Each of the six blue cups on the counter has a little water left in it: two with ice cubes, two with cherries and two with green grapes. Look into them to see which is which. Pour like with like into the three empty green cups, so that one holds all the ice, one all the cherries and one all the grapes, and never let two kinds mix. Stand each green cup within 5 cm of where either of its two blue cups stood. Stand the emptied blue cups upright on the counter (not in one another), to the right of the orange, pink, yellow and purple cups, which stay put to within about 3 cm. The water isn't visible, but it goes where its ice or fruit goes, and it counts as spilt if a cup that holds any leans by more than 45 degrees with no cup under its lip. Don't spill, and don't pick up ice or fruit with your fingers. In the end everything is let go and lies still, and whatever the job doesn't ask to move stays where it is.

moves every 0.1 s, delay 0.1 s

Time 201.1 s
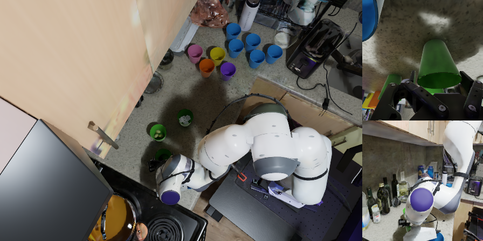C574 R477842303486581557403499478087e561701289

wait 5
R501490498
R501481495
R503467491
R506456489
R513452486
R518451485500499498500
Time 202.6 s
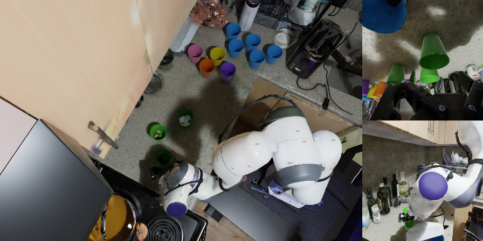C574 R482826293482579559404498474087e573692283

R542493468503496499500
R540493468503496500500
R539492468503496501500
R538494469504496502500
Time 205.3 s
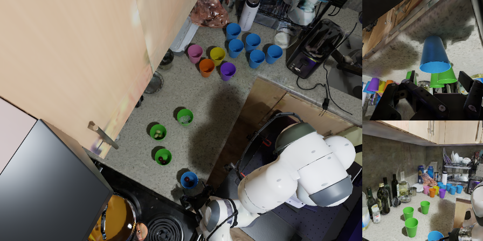C574 R511830267473572563408499461087e582688272

hold
hold
hold
hold
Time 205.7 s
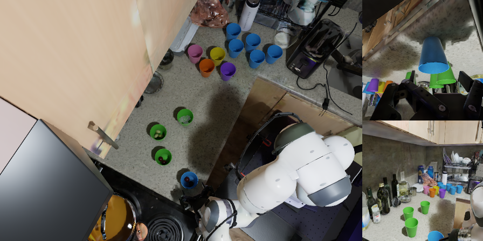C574 R510831267473573563408499461087e581688272

hold
R499506502
R497512503
R494520505
R492526507
R492530508
R493532509
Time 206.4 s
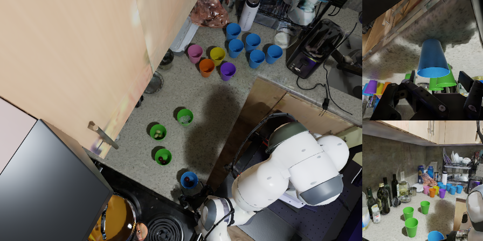C574 R509836269472573563408499461087e576691274

R493528512
R493524514
R491516517
R491510518
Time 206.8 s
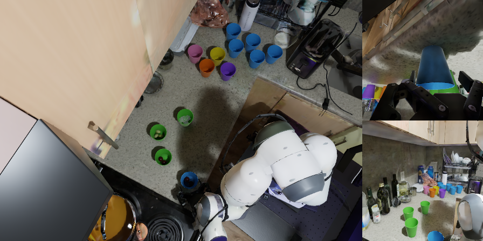C574 R507844273473573563408499461087e569695275

R492505517
R493502515
R496501510
R498501506
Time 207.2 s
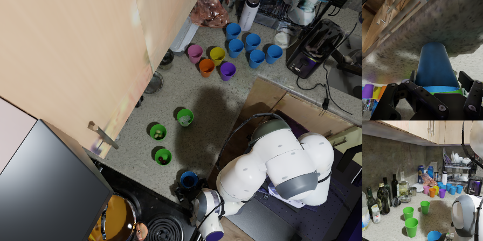C574 R505844277473572564408499462087e567696277

R499501503499499500460
R499501501499499500460
R500502501498500500460
R501502501498500500460
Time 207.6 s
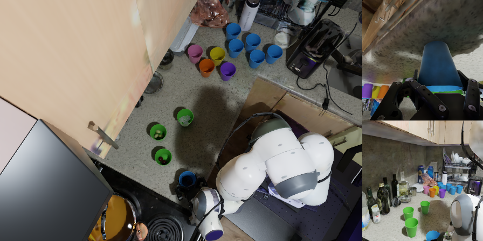C574 R504844278472571564408499461077e567696277

R501502500498500499460
R502502500499500499460
R502502499
R502502499
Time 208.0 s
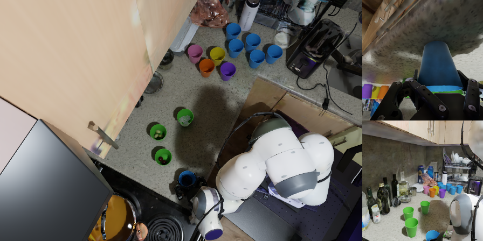C574 R504844278472572564408499461077e567696277

R502502499
R502502499
R503494499
R503485499
R504470499
R505456500
R507439501
R509428502
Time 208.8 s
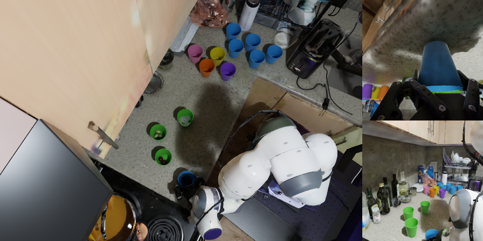C574 R503838277473574562408499462077e573692277

R510428503
R512432504
R512451504
R512469504
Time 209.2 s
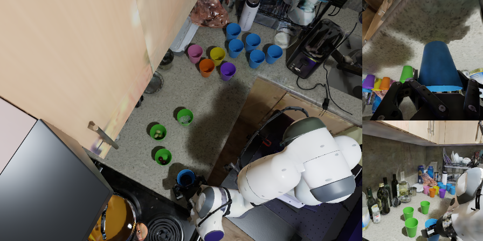C574 R503821277472573563408498462077e587686274

R512484503
R511492502
R509495501
R506494500
